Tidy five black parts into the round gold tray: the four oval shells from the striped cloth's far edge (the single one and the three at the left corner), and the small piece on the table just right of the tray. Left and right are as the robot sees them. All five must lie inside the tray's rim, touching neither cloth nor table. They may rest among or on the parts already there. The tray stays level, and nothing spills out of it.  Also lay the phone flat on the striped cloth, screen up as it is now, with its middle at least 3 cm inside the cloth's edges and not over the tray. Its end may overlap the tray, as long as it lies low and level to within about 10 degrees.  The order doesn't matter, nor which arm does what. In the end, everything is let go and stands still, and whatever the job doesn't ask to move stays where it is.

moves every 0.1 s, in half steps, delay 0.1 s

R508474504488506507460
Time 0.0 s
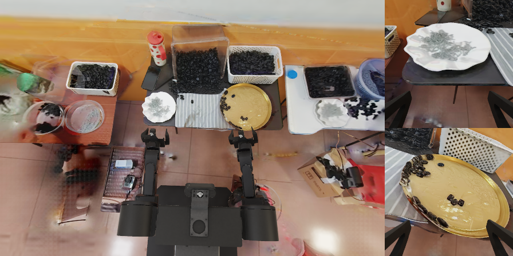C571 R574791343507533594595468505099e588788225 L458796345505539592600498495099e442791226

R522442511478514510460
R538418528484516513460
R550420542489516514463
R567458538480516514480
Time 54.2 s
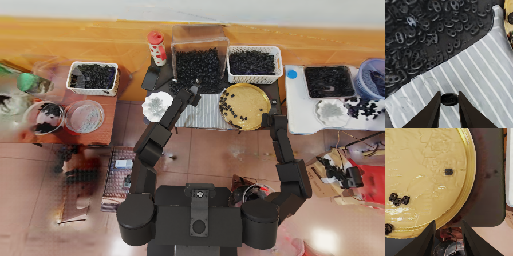C571 R606784354501591542600501495034e627753260 L518789387538583542579495439022e449753307

L619486444519528482490
L618488445519528482490
L617490444517528483490
L615488445517528483490
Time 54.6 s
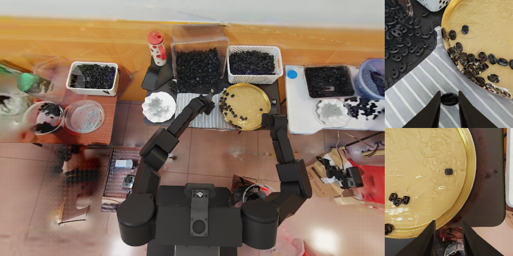C571 R606784354501591542600501495034e627753260 L540788378554572543566495425022e456758305

L617488444517528483490
L612492445519526485490
L605508448513520487490
L595526451508516491490
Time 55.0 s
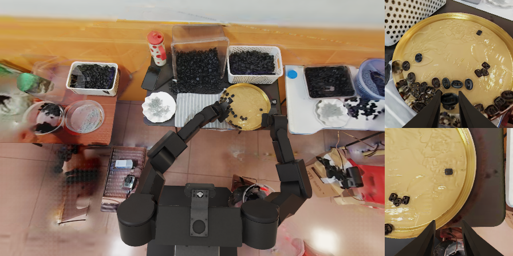C571 R606784354501591542600501495034e627753260 L563786367570559541551499414022e465760303

L565550465503508497490
L539564478
L512548493
L499526498
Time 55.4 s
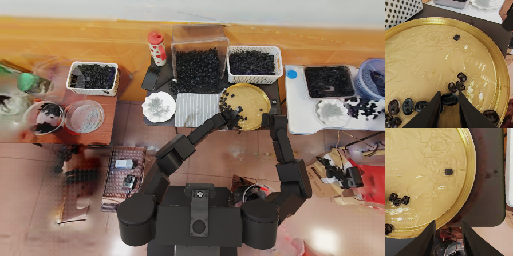C571 R606784354501591542600501495034e627753260 L573795362572557539547500412022e472760301

hold
L500494503
L500494503
L500494503
L500494503
L500494503
L500496503
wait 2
L500498500500500500519
L500498500500500500519
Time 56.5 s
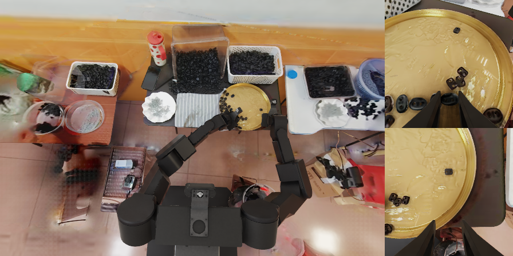C571 R606784354501591542600501495034e627753260 L572796362572558539547500412023e473761301

L500500500500500500517
hold
hold
hold
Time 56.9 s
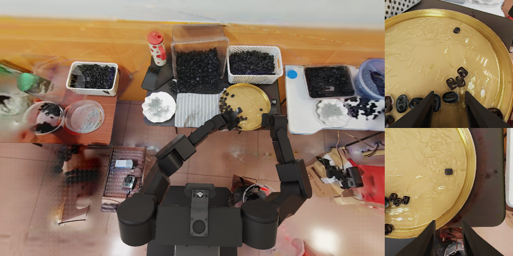C571 R606784354501591542600501495034e627753260 L572796362572558539547500412039e473761301

hold
L488466504491490489500
L476434509485478479500
L451428516484472471500
